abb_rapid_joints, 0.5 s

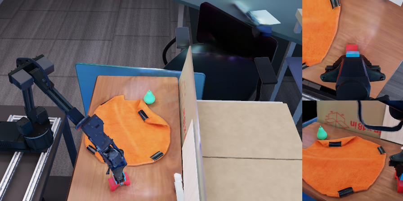R joints -34 13 14 11 57 -66, 297 -169 54, 16 6 -98, 45 -89 2, 28. Camera 415 -656 838, -3 71 -70, 100 5 0
MoveAbsJ [-33.9,13.4,14.0,10.8,57.4,-65.8], vmax, fine, tool0;
g_MoveTo 27.9;

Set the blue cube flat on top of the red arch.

MoveAbsJ [-33.9,13.4,14.9,10.6,56.8,-65.6], vmax, fine, tool0;
g_MoveTo 15.5;
